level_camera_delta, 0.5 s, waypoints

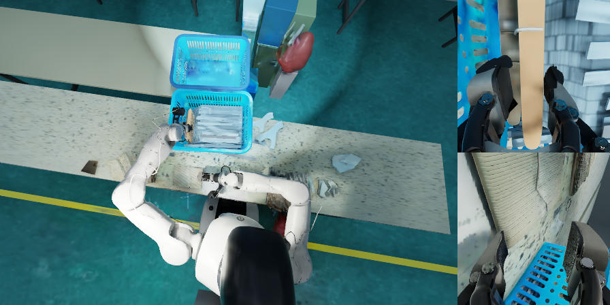R -173 944 9, -87 50 5, -50 -87 3, 60. L -264 900 332, 11 88 47, 99 -10 -5, 30. Camera 1013, 0 98 18, 100 0 0

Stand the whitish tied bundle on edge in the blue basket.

R500500500500500500501 L496460499499500500499
